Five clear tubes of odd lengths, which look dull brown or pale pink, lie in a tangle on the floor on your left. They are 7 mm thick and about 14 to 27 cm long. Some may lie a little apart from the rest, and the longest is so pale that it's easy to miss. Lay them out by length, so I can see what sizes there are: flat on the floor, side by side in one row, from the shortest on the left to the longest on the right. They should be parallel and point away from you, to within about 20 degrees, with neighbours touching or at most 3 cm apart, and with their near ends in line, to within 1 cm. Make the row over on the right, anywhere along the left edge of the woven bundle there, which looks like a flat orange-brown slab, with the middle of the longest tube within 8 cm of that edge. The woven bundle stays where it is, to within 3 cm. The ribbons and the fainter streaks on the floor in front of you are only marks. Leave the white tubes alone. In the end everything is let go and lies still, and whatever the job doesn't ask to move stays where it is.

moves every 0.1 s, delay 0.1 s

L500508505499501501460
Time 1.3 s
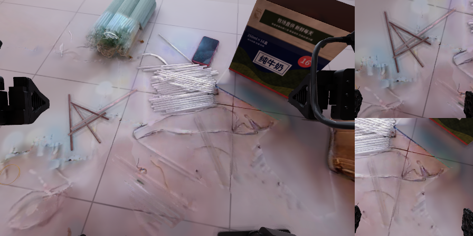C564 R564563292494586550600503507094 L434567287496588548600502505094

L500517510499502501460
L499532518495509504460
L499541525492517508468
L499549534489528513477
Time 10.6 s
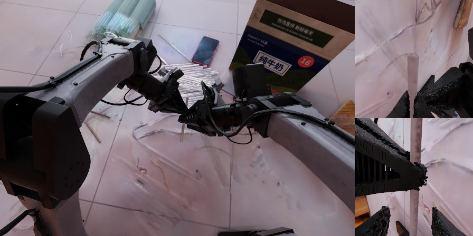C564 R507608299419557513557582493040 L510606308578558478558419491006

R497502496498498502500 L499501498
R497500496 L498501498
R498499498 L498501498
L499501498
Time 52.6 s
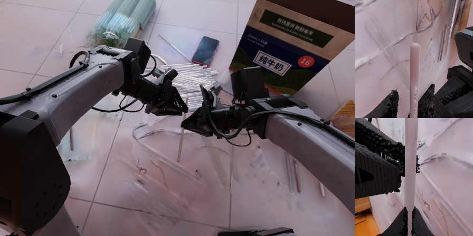C564 R508609297418556511555583493006 L507605308580559489558419492028

R565500487499499491500 L437483501499497511500
R574499482499497485500 L427492494496496518500
R581497481499495477500 L420503486494495525500
R586501477497494470500 L418506483494494529500
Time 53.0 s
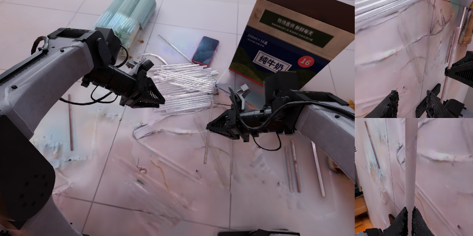C564 R528610296422561514560579489006 L489601311574567495567425497028

R589504472494493466500 L416507481495493532500
R592506469492493464500 L415508482496492533500
R594506469490494464500 L413511482496491534500
R595505469490494463500 L412514481496490534500
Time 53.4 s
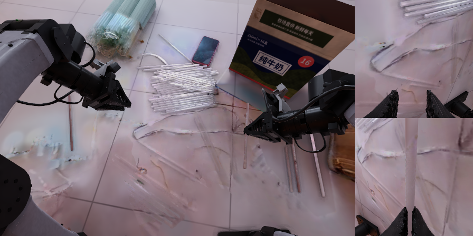C564 R554610293442580515579560489006 L465604310553585501585447507028

R596504470489494463500 L411518479496489533500
R597503470489494463500 L411518481497489533500
R596511471489495464500 L411519486499489533500
R595518472490496466500 L412519490501490532500
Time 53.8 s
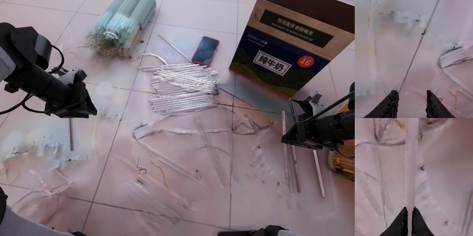C564 R583612286473596508595528486006 L437610305521598504595478522028

R580533479492496472500 L425527493502493526500
R565547485494496478500 L436534495502495521500
R542553489494496485500 L456538499502498514500
R530549495496497488500 L471538503502500510500
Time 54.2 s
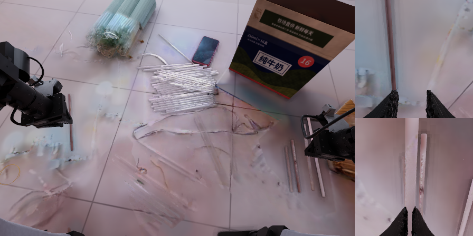C564 R599622281487599503598513487006 L421619302504600506595495530028

R524536499499498489500 L482533505502502507500
R522526500500499490500 L487530505500502505500
R520514499500499491500 L489522503499501504500
R518506498499500492500 L490517501498501504500
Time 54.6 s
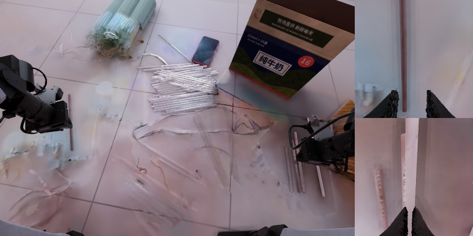C564 R601635281491600503599509489006 L417627303499599510596498529028

R516502496498500493500 L491515498496501503500
R515502495497500493500 L492514496495500502500
R515502494497500493500 L493514496495500502500
R515502494497500493500 L493514496495500502500
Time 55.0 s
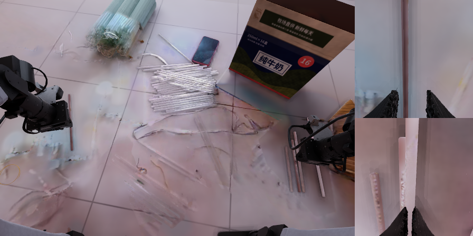C564 R601635281491600503599509490006 L416628303498599511596499529028

R514502494497501494500 L494511496496500501500
R514502494497501494500 L495506497
R513502494497501494500 L497502498
R511502494497501495500
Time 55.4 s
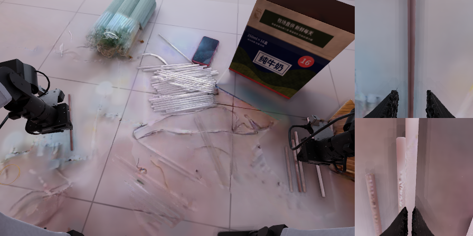C564 R604635282495600504599506489006 L415631302496600507596501529028

R506501494497500497500
R502501495497500499500
R501500496
R499500498
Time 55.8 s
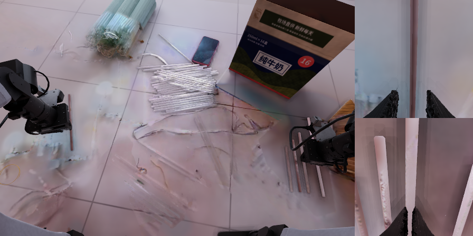C564 R606636281498600501599502489006 L415631302496600507596502529028

R498499499
R498499499
R498499499
R498499499
R498499499
R498499499
R498499499
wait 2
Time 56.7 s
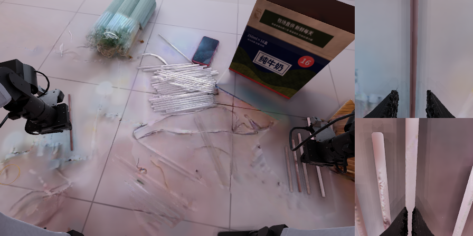C564 R605636280498600501599503489006 L415631302496600507596502529028

hold
hold
hold
R501499502
R501499502501500500514 L500506500498500499500
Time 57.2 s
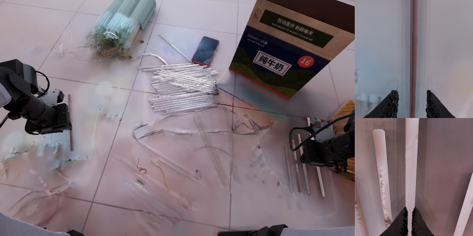C564 R605636280497600500599503489006 L415631302496600507596502529028

R501499502501500499509 L500511501497499499500
R501499501501500499505 L500516501496499498500
L499515503496499498500
L499511504
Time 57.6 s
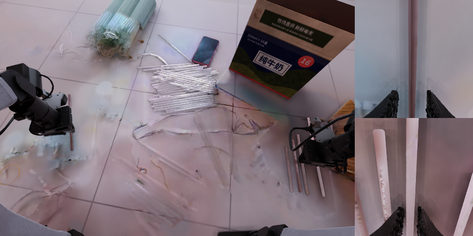C564 R605636280497600500599503489015 L415637301499600501596501529028

L498508506498499499500
R500500500500500500500 L500500500500500500500
hold
hold
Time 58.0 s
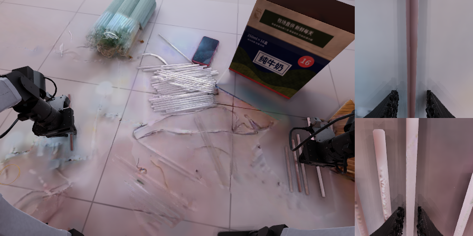C564 R605636280497600500599503489015 L415638301499600500596501529028

hold
L500500500500500500477
L500501500500500500477
L500501500500500500489
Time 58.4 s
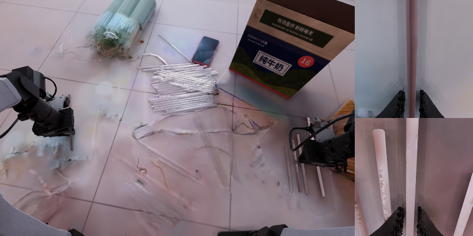C564 R605636280497600500599503489015 L415638301499600500596501529006

L501500499
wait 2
R500491500 L501492499500500500505
R500483500 L501483499
R500467500500500500516 L501465499
R500451502501500500516 L501448499
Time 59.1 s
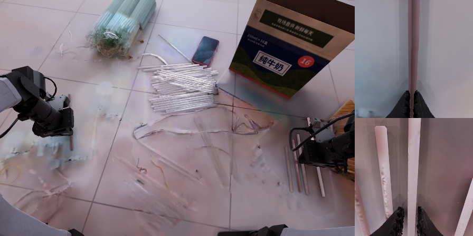C564 R605635280496600499599504489019 L415638301499600499596501529006

R490437504502500503510 L511426498502502495500
R478431502502500508500 L522411498505504492500
R454441502501500516500 L548420490506508483500
R434452502501501523500 L571437483506512476500
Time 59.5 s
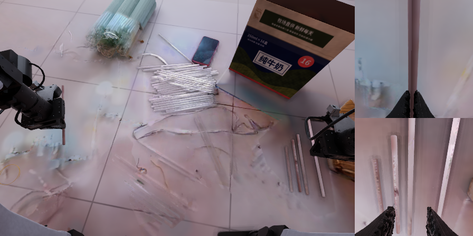C564 R605618282496600502599504489031 L416622302502600502596497528006

R416467505501500529500 L590460478504515470500
R410473508502501531500 L598475478503516467500
R410475510503503531500 L599483477502515465500
R411475512504504531500 L597483479503514464500
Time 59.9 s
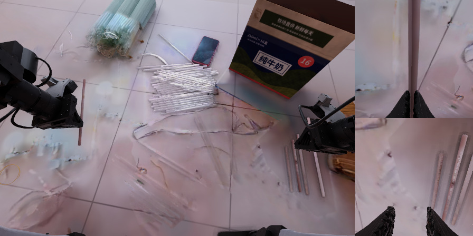C564 R586610285474596502596526492031 L439612297527596503595473514006

R411476511504504531500 L596480483504514464500
R410479509502504532500 L596477486505513464500
R410480508501505533500 L595477490506512464500
R411479510501505533500 L593476491505511464500
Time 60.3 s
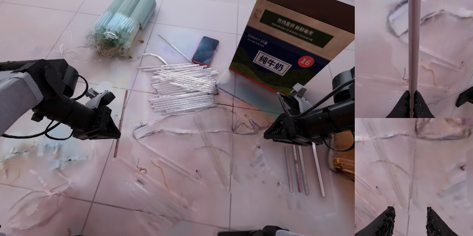C564 R562606289451587505587550494031 L467612289555583494583445501006

R413478513503505533500 L585475494504508469500
R415477517505505532500 L579475496503505473500
R418481518505505529500 L567477498502501480500
R421484520505505525500 L558478499501499485500
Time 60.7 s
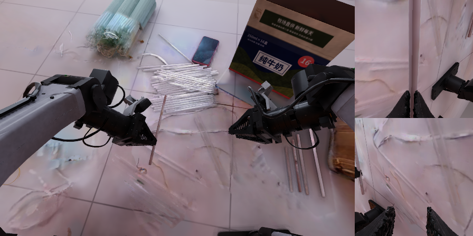C564 R534604291428569505569572492031 L493611284574566485565425492006

R430491520505505519500 L544477502502497489500
R438496520505505515500 L535476503503496491500
R450500518505505511500 L522476504503496493500
R458502517505504509500 L514478504503497493500
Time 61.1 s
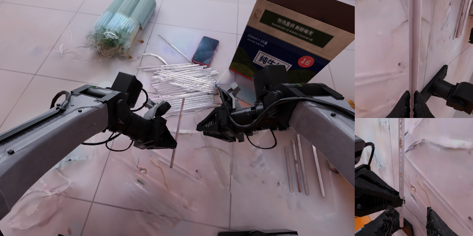C564 R517607293422562506561578491031 L503611283576563486563422493006

R467500515505503508500 L509479504502498494500
R473499514505502507500 L508480501502500494500
R482498510504501506500 L507480500502500494500
R487497507503500505500 L507480500502500494500
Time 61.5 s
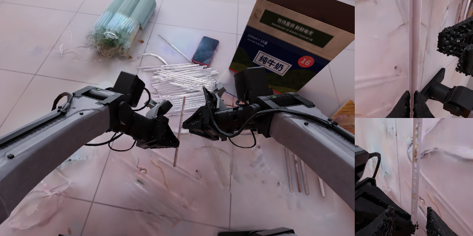C564 R509609295420559510558581491031 L504610284577562487562422494006

R491498504502500504500 L506481500503500495500
R492499502501499503500 L505486500502501496500
R492499501501499503500 L504492501
R492499501501498503500 L502497502
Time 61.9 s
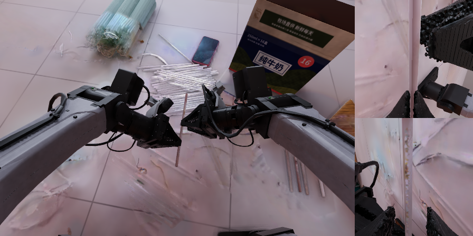C564 R508609297419558512557582491031 L505606283580559488558419493006

R493500500501498503500 L501498503
R495500500 L500499503
R497500499 L500499503
R498499499
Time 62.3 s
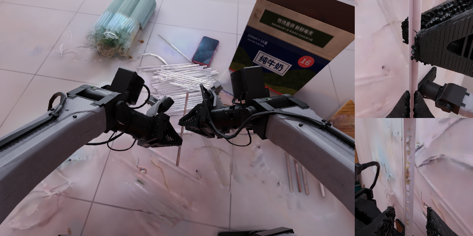C564 R507609297418557512556582492031 L506605284580558489558419492006

L500502500
L499503500
L499503500
L499503500
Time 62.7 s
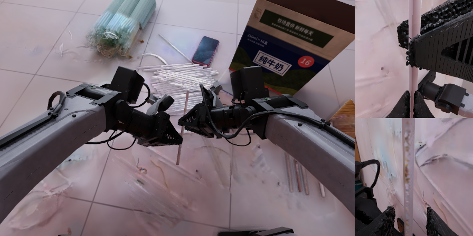C564 R506609297418555511555583493031 L506604284580558489558419492006

L499503500
L499503500
L499503500
L500503499
L499502499
L500501499
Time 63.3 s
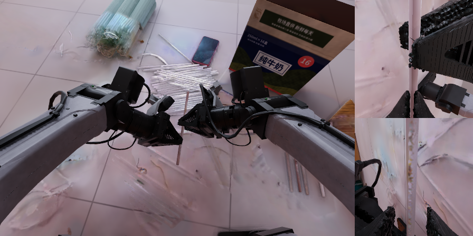C564 R506609297417555511555583493031 L506605284580558489558419492006

hold
R500501500500500500474
R500501500500500500474
R500501500500500500487
hold
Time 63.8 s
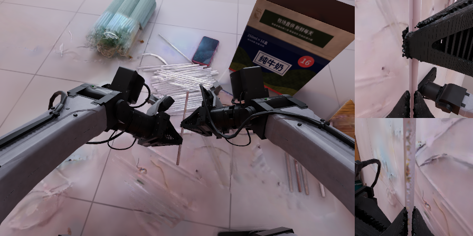C564 R506609297418556511555583492006 L506605284580558489558419492006

hold
hold
R500500500500500500505 L499501500500500501522
L499500500500500501522
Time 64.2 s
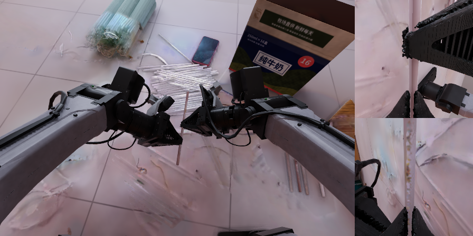C564 R506609297418556511555583492006 L506605284580558488558419492010

R509500499 L490494502500500501515
R517500498 L481487503
R536500494500500498500 L470479505
R552501491499501497500 L462474507
